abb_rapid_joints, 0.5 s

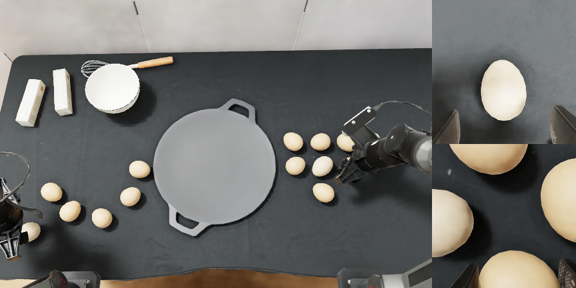R joints -8 101 -40 20 24 -62, 289 -312 27, 17 13 -98, 59 -81 0, 49. L joints 27 80 -27 15 40 -96, 143 424 78, -6 16 -98, 93 36 1, 60. Camera -2 -8 866, 38 2 -92, -1 -100 -2
T_ROB_R: MoveAbsJ [-7.5,101.0,-39.8,20.0,24.2,-61.6], vmax, fine, tool0;
T_ROB_R: g_MoveTo 49.1;
T_ROB_L: MoveAbsJ [26.7,80.1,-26.8,15.4,40.3,-96.0], vmax, fine, tool0;
T_ROB_L: g_MoveTo 59.6;

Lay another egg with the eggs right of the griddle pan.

T_ROB_R: MoveAbsJ [-7.8,98.3,-40.8,18.0,27.4,-59.5], vmax, fine, tool0;
T_ROB_R: g_MoveTo 64.1;
T_ROB_L: MoveAbsJ [27.7,83.0,-25.0,16.7,36.4,-96.7], vmax, fine, tool0;
T_ROB_L: g_MoveTo 53.4;
